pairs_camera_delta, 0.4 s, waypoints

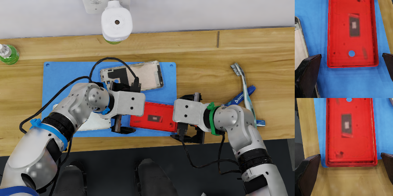R 71 51 857, -67 6 74, 12 -97 19, 79. L -31 36 851, 57 23 79, -12 97 -19, 79. Camera 864, 6 -17 -98

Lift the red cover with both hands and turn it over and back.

R: position x=+0 y=+1 z=+4 rotation rx=+0.1 ry=+0.0 rz=-0.1 grip=+1 | L: position x=-2 y=+2 z=+7 rotation rx=+0.4 ry=-0.4 rz=+0.2 grip=+1
